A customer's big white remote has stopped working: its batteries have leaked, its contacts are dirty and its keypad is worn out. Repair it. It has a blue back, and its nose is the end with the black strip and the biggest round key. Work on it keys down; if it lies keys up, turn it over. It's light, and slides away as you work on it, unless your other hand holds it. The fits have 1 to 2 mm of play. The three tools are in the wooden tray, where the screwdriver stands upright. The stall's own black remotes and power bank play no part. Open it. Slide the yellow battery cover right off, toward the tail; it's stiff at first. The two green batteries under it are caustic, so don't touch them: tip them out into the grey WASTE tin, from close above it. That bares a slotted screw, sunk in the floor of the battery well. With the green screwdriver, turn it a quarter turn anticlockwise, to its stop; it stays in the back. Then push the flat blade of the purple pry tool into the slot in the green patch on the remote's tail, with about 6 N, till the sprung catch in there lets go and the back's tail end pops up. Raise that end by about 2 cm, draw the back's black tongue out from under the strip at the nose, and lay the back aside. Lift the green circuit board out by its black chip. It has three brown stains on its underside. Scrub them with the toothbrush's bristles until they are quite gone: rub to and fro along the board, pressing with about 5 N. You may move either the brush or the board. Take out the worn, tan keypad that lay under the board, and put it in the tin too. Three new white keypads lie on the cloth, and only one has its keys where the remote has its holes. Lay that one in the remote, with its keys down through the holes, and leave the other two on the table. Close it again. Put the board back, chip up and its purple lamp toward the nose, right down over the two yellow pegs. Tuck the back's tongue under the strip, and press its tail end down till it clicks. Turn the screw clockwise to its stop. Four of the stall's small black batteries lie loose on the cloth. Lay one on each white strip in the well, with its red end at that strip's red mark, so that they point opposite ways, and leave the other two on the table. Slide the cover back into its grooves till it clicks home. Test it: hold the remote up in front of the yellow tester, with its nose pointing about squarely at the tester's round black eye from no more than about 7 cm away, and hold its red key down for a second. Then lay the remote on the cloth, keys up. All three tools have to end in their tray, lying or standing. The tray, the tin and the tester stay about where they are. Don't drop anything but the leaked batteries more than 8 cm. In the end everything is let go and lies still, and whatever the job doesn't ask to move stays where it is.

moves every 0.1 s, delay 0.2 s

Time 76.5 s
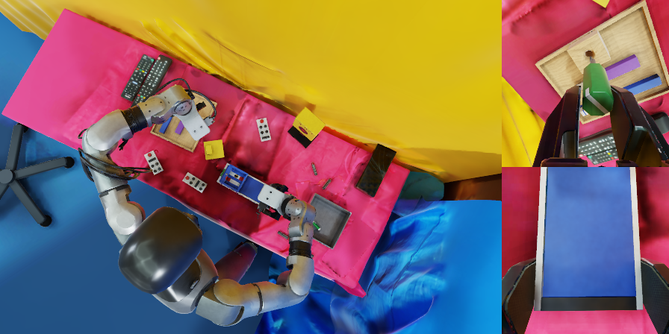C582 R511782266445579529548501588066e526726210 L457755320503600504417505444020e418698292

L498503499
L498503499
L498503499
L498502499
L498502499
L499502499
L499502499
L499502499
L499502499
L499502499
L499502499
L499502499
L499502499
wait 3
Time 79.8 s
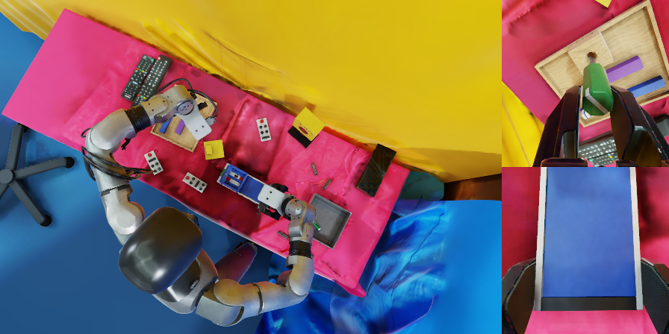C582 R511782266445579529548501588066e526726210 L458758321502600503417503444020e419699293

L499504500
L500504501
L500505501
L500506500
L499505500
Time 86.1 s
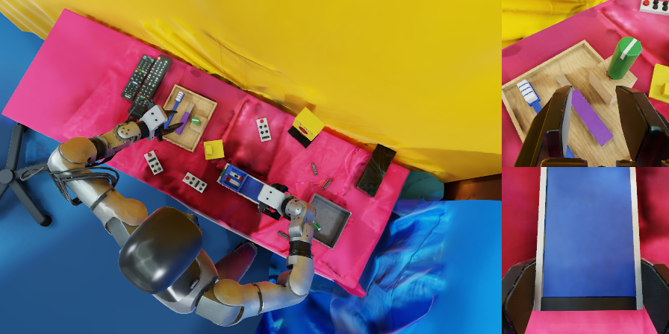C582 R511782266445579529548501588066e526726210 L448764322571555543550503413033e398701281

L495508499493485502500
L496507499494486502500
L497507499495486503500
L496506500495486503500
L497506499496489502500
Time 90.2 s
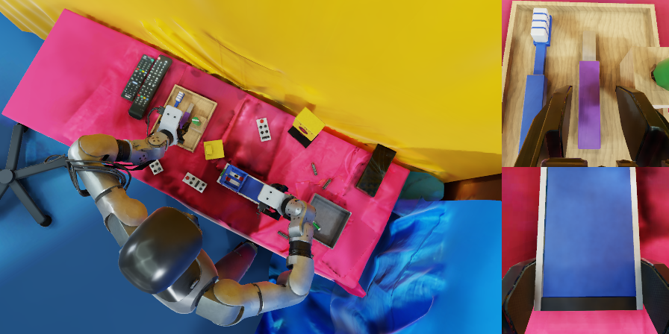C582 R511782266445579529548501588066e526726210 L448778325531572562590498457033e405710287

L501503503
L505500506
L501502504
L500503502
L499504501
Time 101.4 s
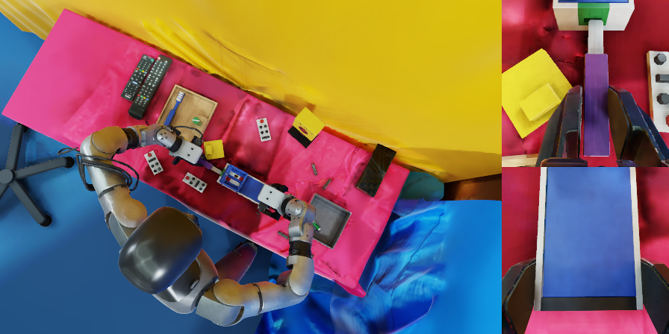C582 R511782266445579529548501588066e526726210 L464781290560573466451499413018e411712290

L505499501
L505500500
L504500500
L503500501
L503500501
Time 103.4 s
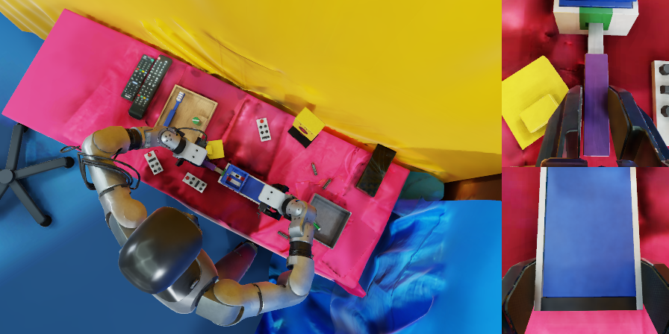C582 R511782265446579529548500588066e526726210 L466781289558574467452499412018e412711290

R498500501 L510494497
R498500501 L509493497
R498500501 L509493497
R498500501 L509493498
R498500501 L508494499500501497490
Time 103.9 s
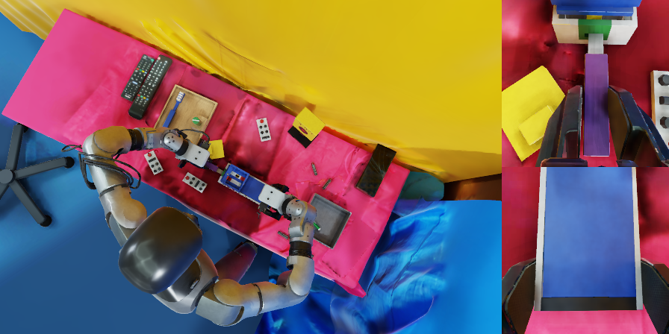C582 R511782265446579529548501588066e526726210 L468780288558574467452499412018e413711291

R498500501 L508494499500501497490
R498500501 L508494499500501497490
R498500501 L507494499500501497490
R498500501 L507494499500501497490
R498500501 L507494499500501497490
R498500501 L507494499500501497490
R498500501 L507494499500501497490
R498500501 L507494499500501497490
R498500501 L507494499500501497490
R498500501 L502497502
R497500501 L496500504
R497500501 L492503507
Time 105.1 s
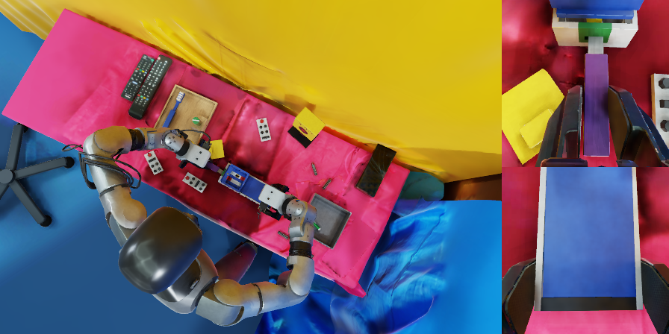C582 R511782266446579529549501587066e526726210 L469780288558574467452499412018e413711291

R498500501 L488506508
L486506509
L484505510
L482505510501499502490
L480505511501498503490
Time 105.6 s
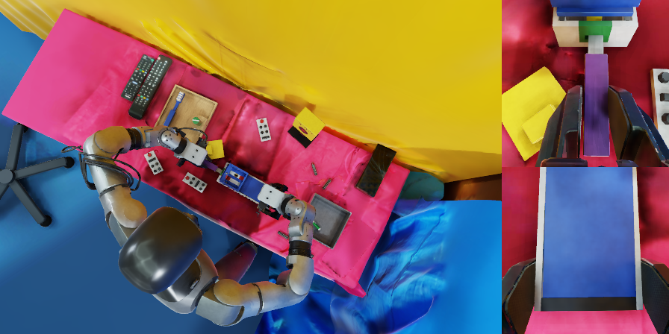C582 R510782266445578530548501588066e526726211 L468780289561571465450500413018e412712290

L483490509501498503490
L485474508501498503490
L488463506501498503490
L486468500499498506490
L488460499499495504490
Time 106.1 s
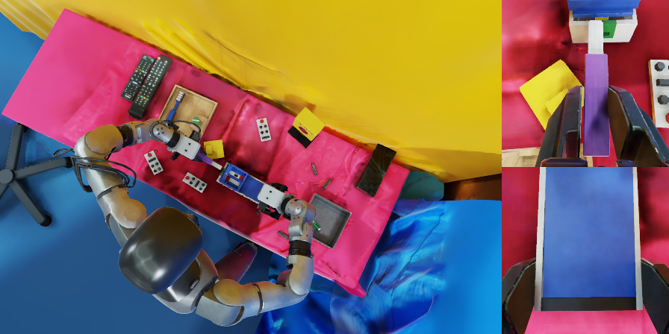C582 R510782266445578529548501588066e526726211 L464772293563570467450504413018e408707288

L490451499500493501490
L487454508500488498490
L484463516499485496490
L483483520498486497490
L485496519498488498490
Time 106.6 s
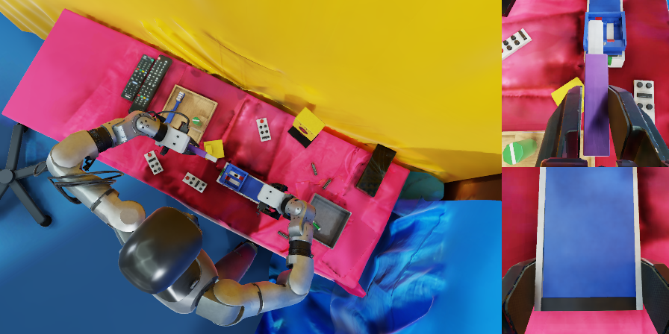C582 R510782266445578529548501588066e526726211 L462750295569568474458509410018e399697280

L486505518499490499490
L483509520498488501490
L482509520498488501490
L483509518498489501490
L483509517498489501490
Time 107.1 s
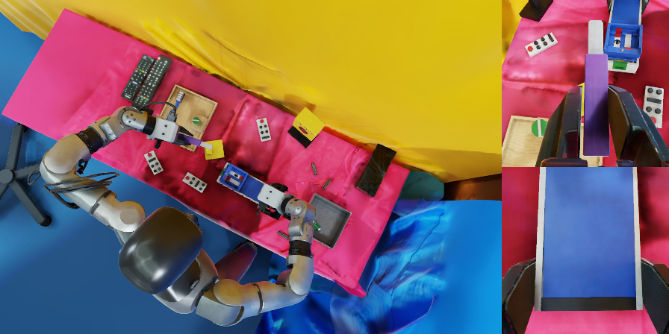C582 R510782266445578529548501588066e526726211 L459745302577561483470511405018e397696277

L483510519498488501490
L482510520497487501490
L481510520497486501490
L483510517497488501490
L483510517497487502490
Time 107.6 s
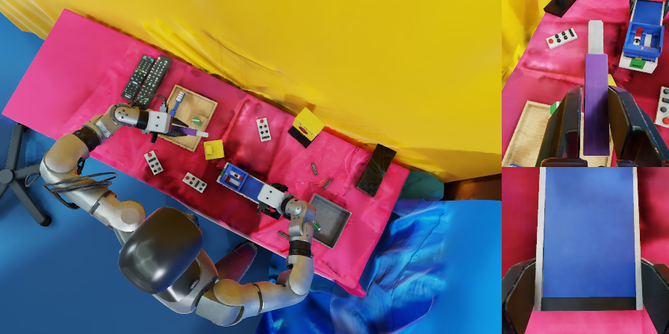C582 R510782266445578529548501588066e526726211 L457744308581558491481511402018e397696277

L482510518496486502490
L482510519496485502490
L480510520496485502490
L483510514497489502490
L483513514496488502490
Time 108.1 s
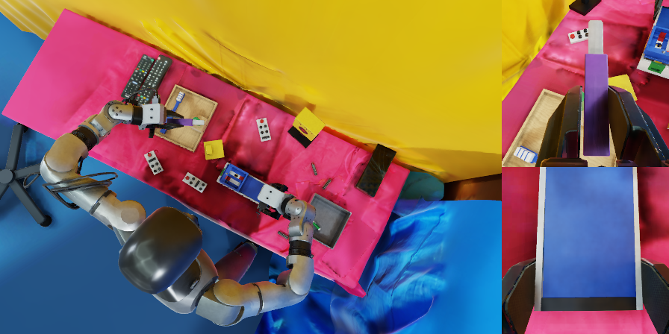C582 R510782266445578529548501588066e526726211 L454744315584554503498510400018e397696277

L483515515495485502490
L482516517495482502490
L484514512496487503490
L484518509495486504490
L485523508494483504490
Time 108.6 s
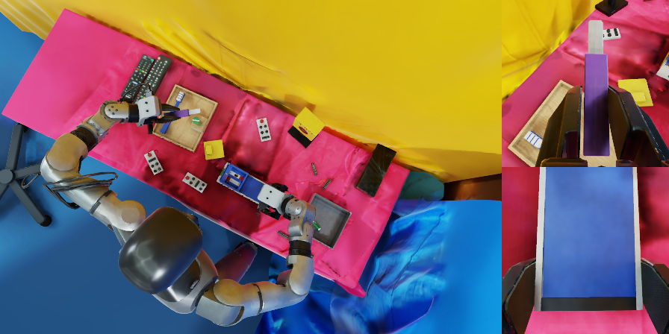C582 R510782266445578529548501588066e526726211 L451745321585551515514507401018e397696278

L485524506493483504490
L486526503493483504490
L487528502493483505490
L488530500493483505490
L489524499494488505490
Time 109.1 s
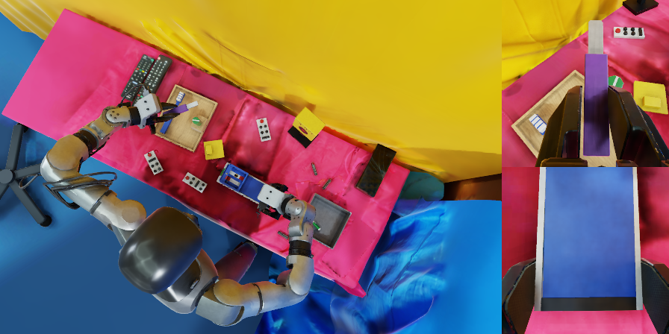C582 R510782266445578529548501588066e526726211 L450750324581551529532503405018e397697278

L488524499494488505490
L488525499494486506490
L488529498493484506490
L487524498495489506490
L487525498494488507490
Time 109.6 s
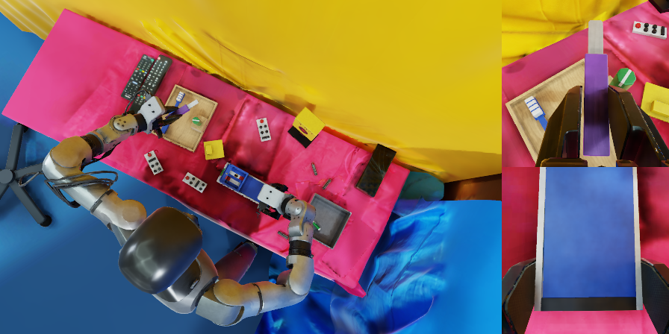C582 R510782266445578529548501588066e526726211 L450756325573553542551498414018e398698279

L486525498494486507490
L487529496493485508490
L486529496493485508490
L487526497494486508490
L486524497494487508490
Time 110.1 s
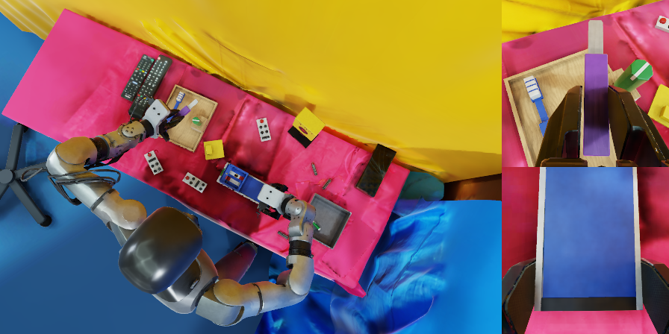C582 R510782266445578529548501588066e526726211 L450762325565557550564495423018e399699281

L486523496494489508490
L486522495494490508490
L486522495494491508490
L486521495495491508490
L486520495495492508490
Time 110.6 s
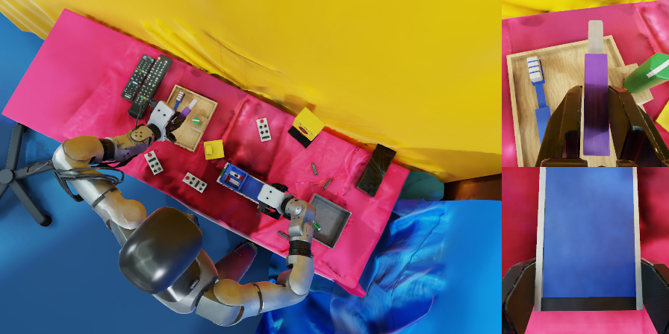C582 R510782266445578529548501588066e526726211 L449767326554562557576494435018e401701283

L487518495495493507490
L487517496496494507490
L488516495496495506490
L488515495496496506490
L488514496496495506490
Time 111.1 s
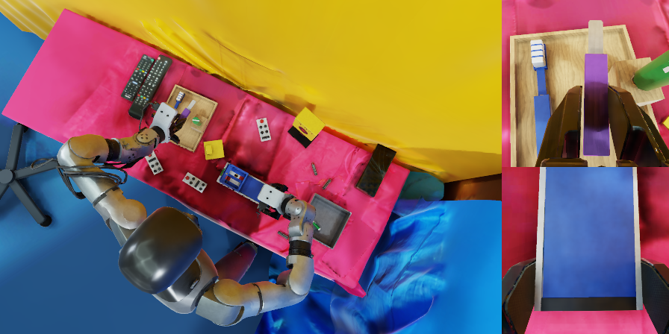C582 R510782266445578529548501588066e526726211 L449771326545566560582495444018e403703285

L488515496496495507490
L489515496496495507490
L489515496497495506490
L489515496497495506490
L489513496497496506490
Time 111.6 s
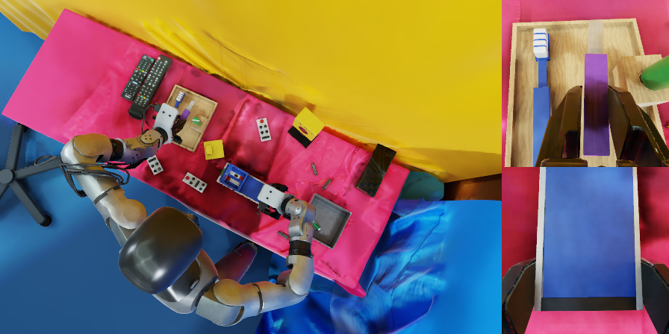C582 R510782266445578529548501588066e526726211 L448773325540569561586495449018e404704286

L488512497497496506490
L488513497497496506490
L489512496497497506490
L489510497498498506490
L488509497498499505490e495504497
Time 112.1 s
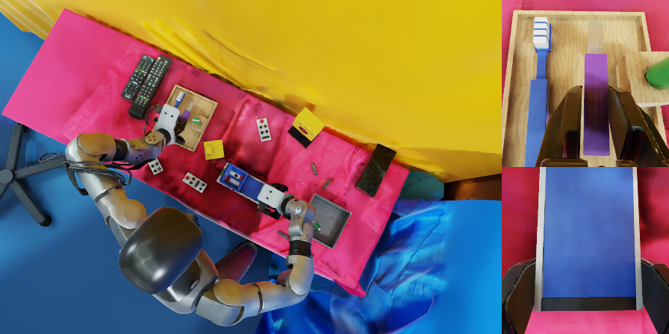C582 R510782266445578529548501588066e526726211 L449776325535571562589495455018e405706287

L489508497498500505490e495504497
L491506498499501504490
L492502501501501504490
L489506498500501505490
L488507498499500505490
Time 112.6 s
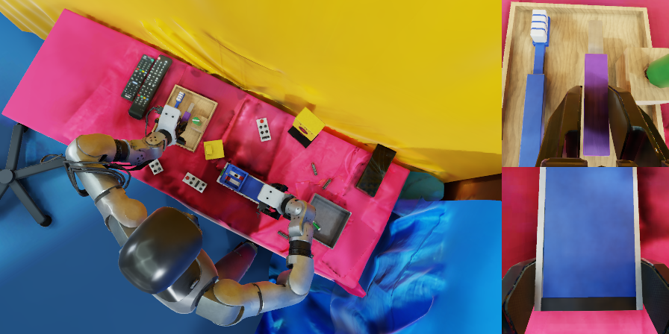C582 R510782266445578529548501588066e526726211 L449776325534572561590494456018e405707287

L487507498499500505490
L487508498499500506490
L487508498499500506490
L487508498499500506490
L488508497499501505490
L488508497499501505490
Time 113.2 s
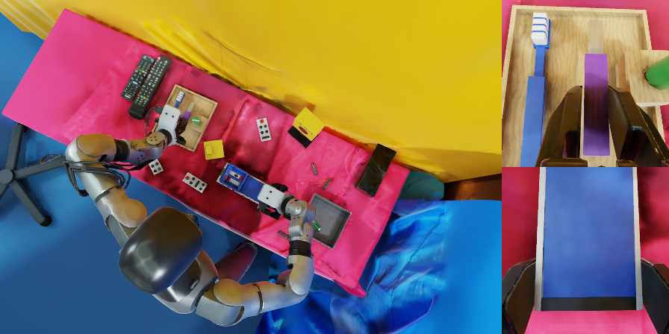C582 R510782266445578529548501588066e526726211 L449776325534571561590495456018e405707287

L490506498499500504490
L491506498499500504490
L491506498499500504490
L491505498499500504490
L491505498499500504490
L491505498499500504490
L491505499499500503490
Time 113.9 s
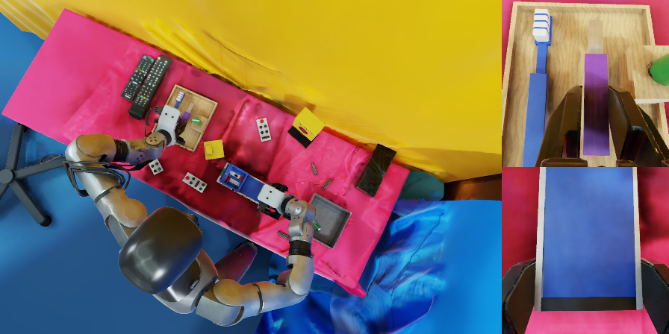C582 R510782266445578529548501588066e526726211 L448776325533572561590496456018e405707287

L491505499500500503490
L492505499500500503490
L492505499500500503490
L492505498499500504490
L492505498499500504490
L492507498499500504490
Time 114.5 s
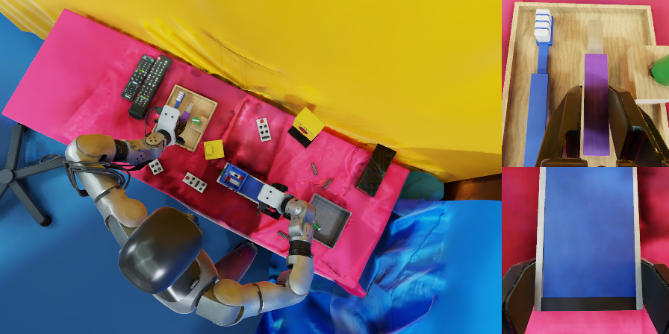C582 R510782266445578529548501588066e526726211 L448776325533572561590496456018e405707287

L492509498499500503490
L493510498499501503490
L492511498499501503490
L493511498499501503490
L492511498499500503490
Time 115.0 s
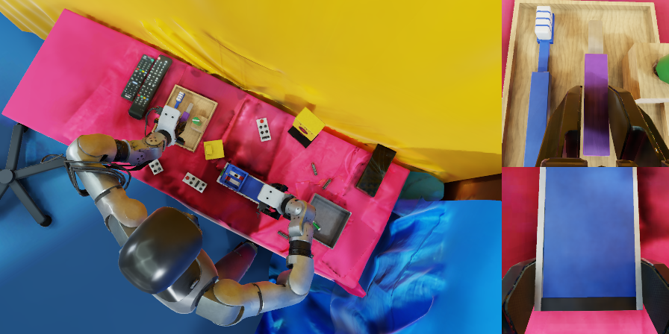C582 R510782266445578529548501588066e526726211 L448778325533572561590497456018e405708287

L493511498499500503490
L492509497499500503490
L492509497499500503490
L492510497499500503490
L492509497499501503490e496506497
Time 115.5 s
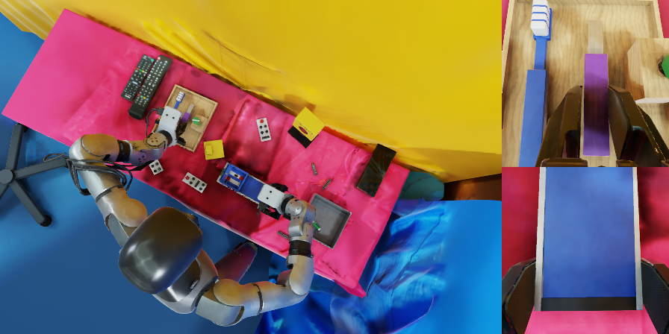C582 R510782266445578529548501588066e526726211 L448779325533572562590496456018e406709287

L492508498499501503490e495505497
L495503500500501503490
L496500502
L494503499500501503490
L493504499500501503490
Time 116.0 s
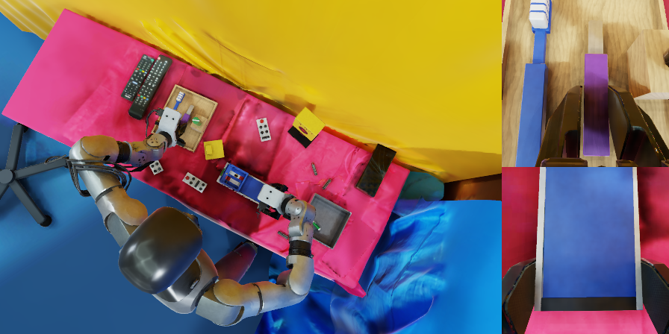C582 R510782266445578529548501588066e526726211 L447781324533572561590496456018e405711287

L493504499500500503490
L493504499499500503490
L493504498499500503490
L493504498499500503490
L493504499499500503490
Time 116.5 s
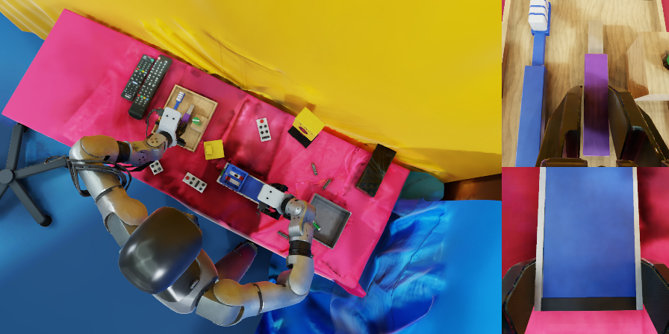C582 R510782266445578529548501588066e526726211 L448781324533572561590496456018e405711287

L492504499500500503490
L492504499500500503490
L493504499500500503490
L492505498499500503490
L492505498499501503490
L493505498499501503490
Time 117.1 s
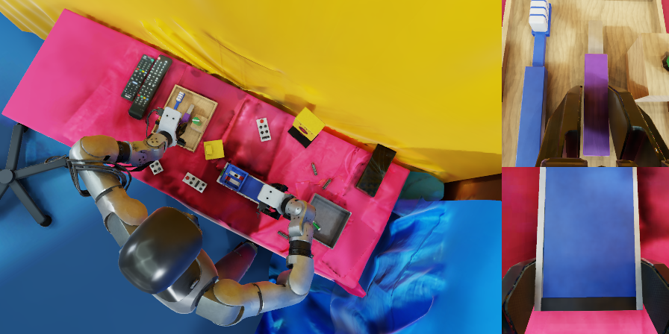C582 R510782266445578529548501588066e526726211 L448781325533572561590496456018e405711287

L492505498499500504490
L492505498499500504490
L492505498499500503490
L493504498499501503490
L493504498499500503490
L493504498499500503490
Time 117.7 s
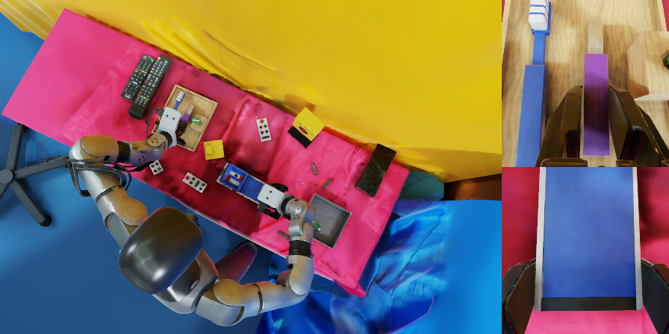C582 R510782266445578529548501588066e526726211 L448781324533572561590496456018e405711287

L492504499500500503490
L492504499500500503490
L493504499500500503514
L493504499499501503511
L492505499499501503509
L493505498499501503500
L492504499500500503500
L492504498499500503500
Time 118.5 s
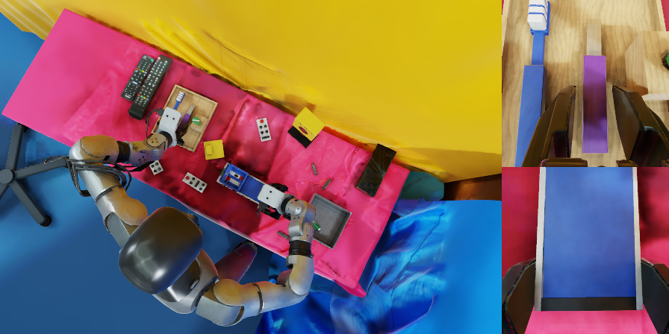C582 R510782266445578529548501588066e526726211 L448781324533572561590496456028e405710287

L490493496499500504500
L486482493499500505500
L485473491499500505500
L488473487498501504500
L492473489498502504540
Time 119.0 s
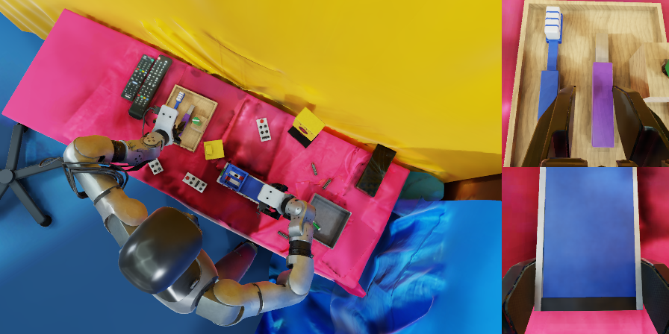C582 R510782266445578529548501588066e526726211 L445775325531572562590498457028e403707285

L495473491498502503540
L496485494497501503540
L496497494497501503521
L496505495497501503509
L495504497499500503500
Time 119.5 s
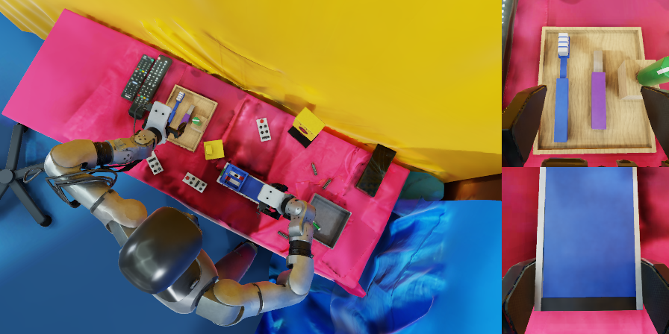C582 R510782266445578529548501588066e526726211 L444763323531572562590499456081e398698279

L494504498
L494504498
L494504499
L494504498
L494504498
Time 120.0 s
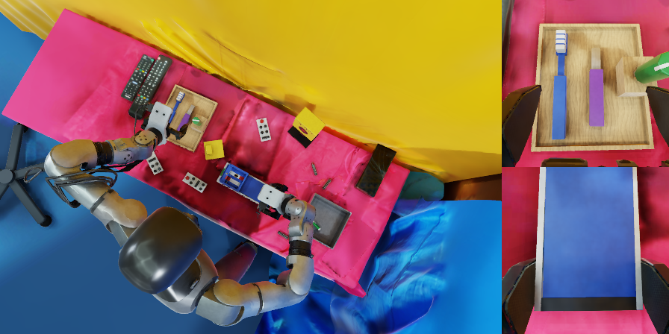C582 R510782266445578529548501588066e526726211 L444763322531573561590499456081e398698279

L494504498
L494504499
L494504499
L494504499
L494504499
L494504499
L494504498
L495503499
L496502499
L497502499
L497502499
L497502499
L497502499
L497502499
L497502499
L498502499
L498502500
L508494491499508500500
L517486481498516500500
L526479474498522499500
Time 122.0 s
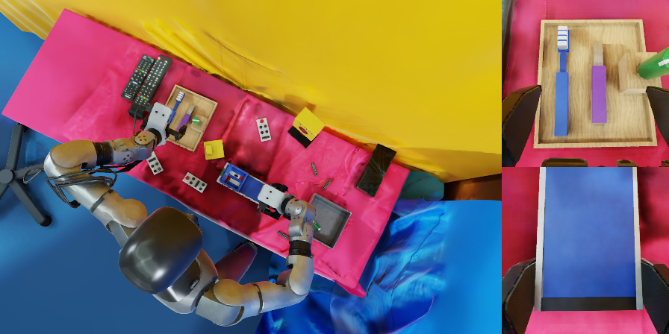C582 R510782266445578529548501588066e526726211 L443764322530574561590500456081e398697279

L530479472498524499500
L529479471498524499500
L529479471498524499500
L528479471498524499500
L528479471497524499500
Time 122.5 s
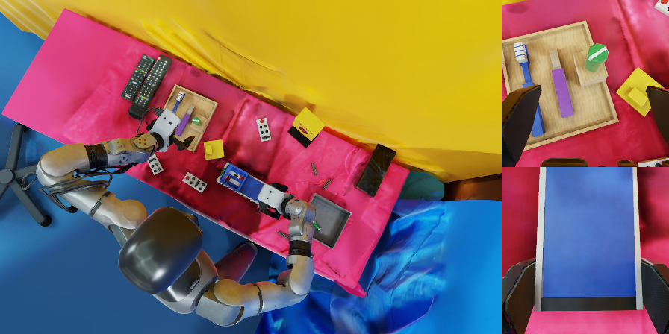C582 R510782266445578529548501588066e526726211 L453755312547574548573498431081e396694275

L521484477498520500500
L516491481498517500500
L514495483498515501500
L512496488499512500500
L511499489500514501500
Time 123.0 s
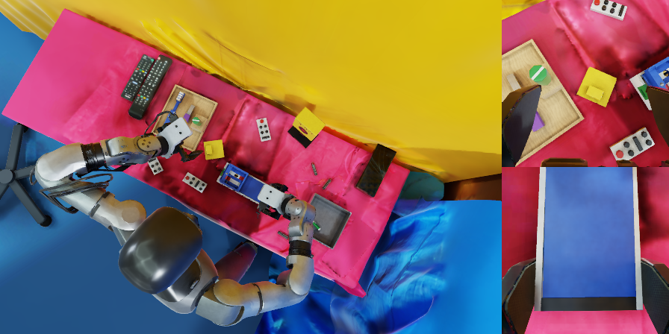C582 R510782266445578529548501588066e526726211 L463748303560574530549495413081e396693275

L511502489500516501500
L510502491500515501500
L510503492501515502500
L510505491501517502500
L509505493501515502500
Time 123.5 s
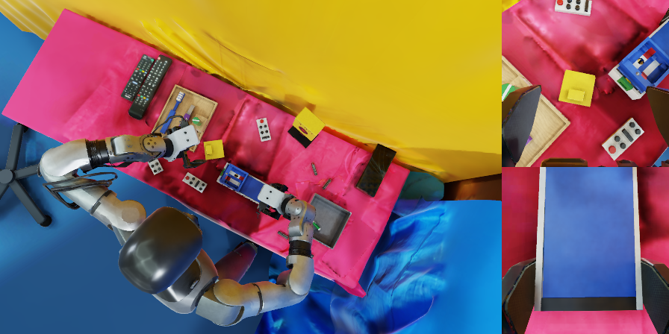C582 R510782266445578529548501588066e526726211 L467748297564576514527494404081e398695278

L508506494501515502500
L509507492501516502500
L508506494501514501500
L507506494501514502500
L508508492501515503500
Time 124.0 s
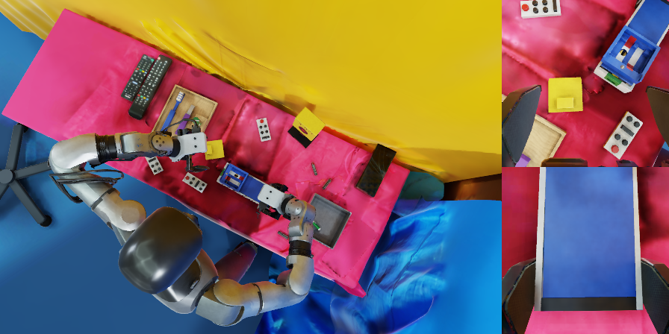C582 R510782266445578529548501588066e526726211 L471751293563578499504496400081e402697283

L508509491501514503500
L508508493501513502500
L509508492501513503500
L510509491501514503500
L507506494502510503500
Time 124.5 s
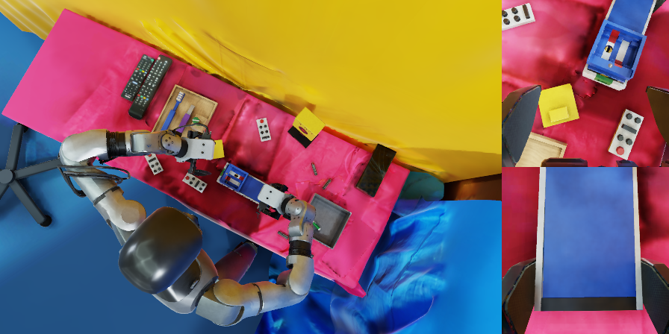C582 R510782266445578529548501588066e526726211 L475755288559580487483496401081e406700287

L506506495502507503500
L507506493502507503500
L509507492502508503500
L508507494502507503500
L507506495502506502500
